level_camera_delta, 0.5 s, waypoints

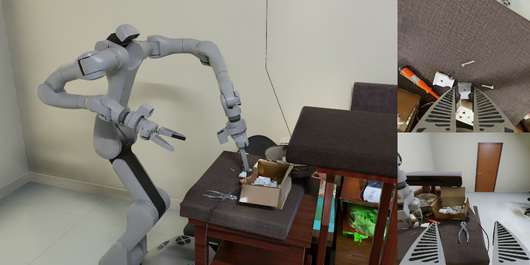R -87 606 1530, 88 34 -32, -34 -2 -94, 119. L 223 798 1723, 25 97 1, -6 0 100, 38. Camera 823, 0 34 94, 100 0 0

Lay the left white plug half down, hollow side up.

L500506500500500500499
